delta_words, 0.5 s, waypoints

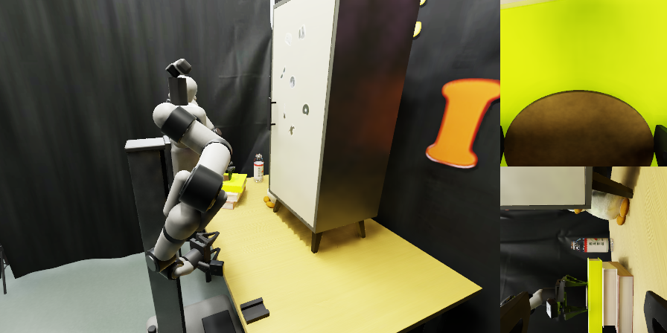R -117 542 710, 59 0 81, 0 100 0, 66. L -157 536 1286, -1 100 -1, -95 -1 30, 86. Camera 672, 0 34 94, 100 0 0

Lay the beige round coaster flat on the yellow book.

R right 0 tipaway 0 open 1 L right 3 down 1 away 5 tipaway 0 open 4
